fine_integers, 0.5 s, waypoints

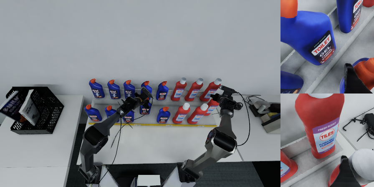R 431 -582 259, 65 -43 -63, -54 -84 2, 39. L 437 -45 224, 61 -45 -65, -72 -65 -24, 31. Camera -71 30 947, 62 -4 -79, -2 -100 3
43096,-58228,25871,25230,-7201,11981,3909,43734,-4504,22445,24431,-12455,12455,3141

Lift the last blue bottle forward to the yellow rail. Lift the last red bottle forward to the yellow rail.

43358,-58448,27280,25073,-7178,12250,0,44042,-4600,23945,24271,-12427,12859,0
